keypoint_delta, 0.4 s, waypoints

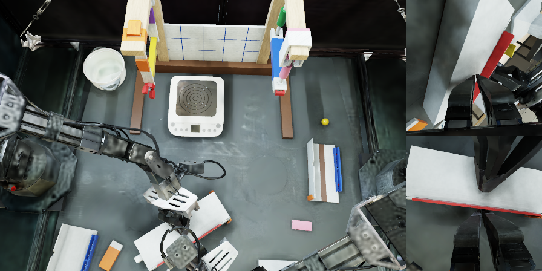R -20 790 18, -31 80 52, 74 -14 66, 0. L -46 772 53, 37 70 -61, 70 -64 -32, 0. Camera 836, 0 93 36, 100 0 0

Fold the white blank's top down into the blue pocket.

R513491496499500496498500497 L495509503497505504497505505
